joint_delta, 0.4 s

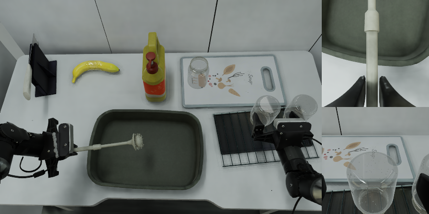R joints 5 87 -13 1 -50 -1, 341 -285 139, 94 5 -33, 5 -100 0, 98. L joints 22 75 -42 -28 61 119, 230 298 137, 21 -35 -91, -98 -15 -16, 15. Camera -5 0 869, 46 6 -89, 3 -100 -5

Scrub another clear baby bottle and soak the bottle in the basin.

R496544507497470502502 L500500500500500500485
